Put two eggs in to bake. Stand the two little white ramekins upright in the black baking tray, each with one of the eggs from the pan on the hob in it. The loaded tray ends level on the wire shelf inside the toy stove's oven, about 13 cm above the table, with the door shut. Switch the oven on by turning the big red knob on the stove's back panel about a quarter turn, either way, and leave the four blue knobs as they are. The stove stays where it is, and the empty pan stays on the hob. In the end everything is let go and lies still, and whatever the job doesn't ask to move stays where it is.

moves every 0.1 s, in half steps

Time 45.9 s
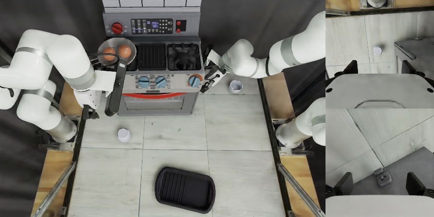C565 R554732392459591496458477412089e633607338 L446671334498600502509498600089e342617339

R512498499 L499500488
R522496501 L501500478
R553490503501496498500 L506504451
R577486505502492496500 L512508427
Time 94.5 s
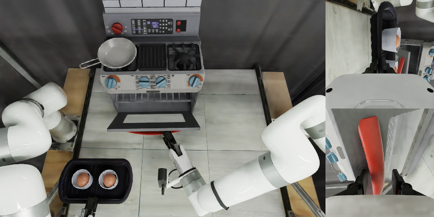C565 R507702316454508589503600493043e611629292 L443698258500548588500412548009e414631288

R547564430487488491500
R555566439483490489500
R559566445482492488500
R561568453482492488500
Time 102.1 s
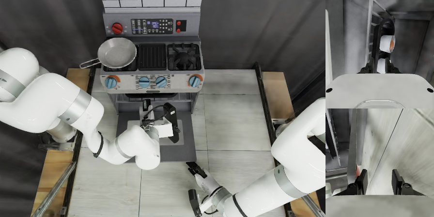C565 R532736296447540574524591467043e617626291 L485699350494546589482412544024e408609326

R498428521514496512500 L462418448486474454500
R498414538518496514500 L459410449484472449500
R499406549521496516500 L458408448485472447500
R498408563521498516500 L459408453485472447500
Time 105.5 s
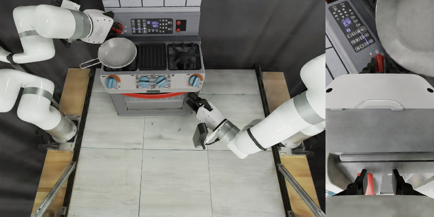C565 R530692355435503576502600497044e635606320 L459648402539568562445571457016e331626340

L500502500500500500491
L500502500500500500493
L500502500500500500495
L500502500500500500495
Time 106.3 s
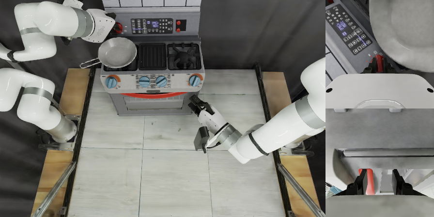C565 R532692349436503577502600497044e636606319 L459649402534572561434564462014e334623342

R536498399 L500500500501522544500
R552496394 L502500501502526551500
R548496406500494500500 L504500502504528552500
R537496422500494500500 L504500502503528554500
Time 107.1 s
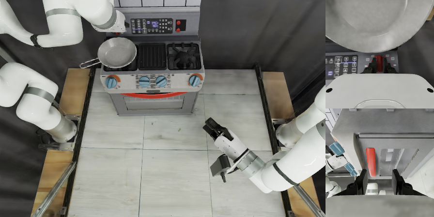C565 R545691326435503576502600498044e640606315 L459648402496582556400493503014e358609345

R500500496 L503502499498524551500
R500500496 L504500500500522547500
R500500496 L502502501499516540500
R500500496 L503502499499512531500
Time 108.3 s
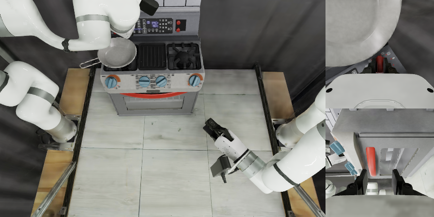C565 R545691326435503576502600498044e640606315 L459649402473577558414454521020e374605343

L501500498500500500512
hold
hold
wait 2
L504490493
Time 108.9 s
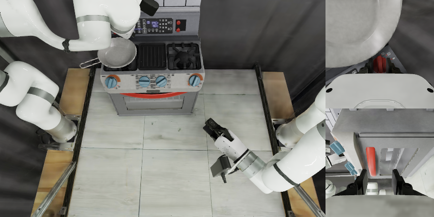C565 R545691326435503576502600498044e640606315 L459649402473577558414454521027e374605343

L507482488
L515464467
L521448448
L526444426
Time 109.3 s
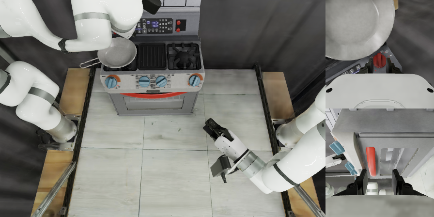C565 R545691326435503576502600498044e640606315 L461641394472577558414453521027e377605342

L525446411
L522456421
L519466435
L512478456
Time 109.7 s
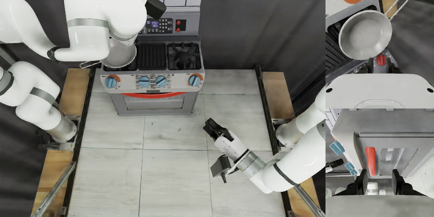C565 R545691326435503576502600498044e640606315 L464633379473577558414454521027e382604339

L511486472
L504494488
L503498495
hold
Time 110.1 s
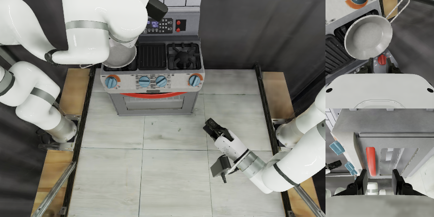C565 R545691326435503576502600498044e640606315 L465631377473577558414454521027e383604339

hold
hold
hold
hold
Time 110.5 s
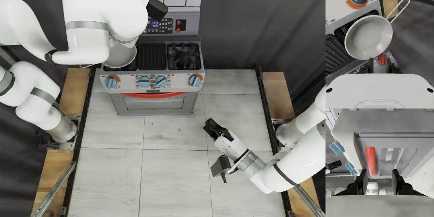C565 R545691326435503576502600498044e640606315 L465631376473577558414454521027e383604339

hold
hold
hold
hold
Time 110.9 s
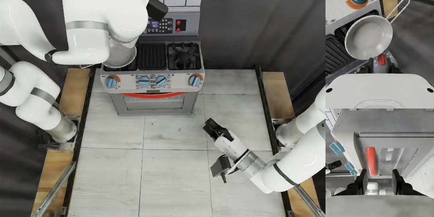C565 R545691326435503576502600498044e640606315 L465631376473577558414454521027e383604339

hold
hold
hold
hold
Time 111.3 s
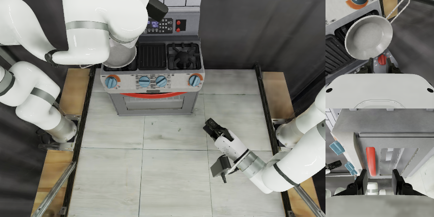C565 R545691326435503576502600498044e640606315 L465631376473577558414454521027e383604339

done
